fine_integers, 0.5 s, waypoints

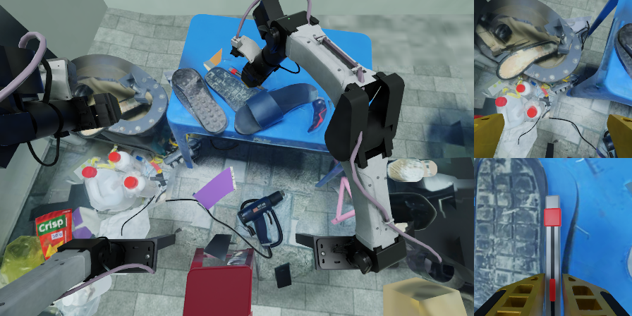R 507 -47 31, 18 37 -91, 79 -61 -9, 14. L 322 324 174, 56 10 -83, 16 -99 -1, 93. Camera 85 -1 609, 28 -1 -96, -1 -100 1
50704,-4721,3070,-25612,-12289,-4729,1378,32227,32360,17441,-29415,-2379,-9075,9293

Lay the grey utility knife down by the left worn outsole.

46999,4165,7709,-26148,-10050,-6525,0,32227,32361,17442,-29416,-2393,-9084,9352
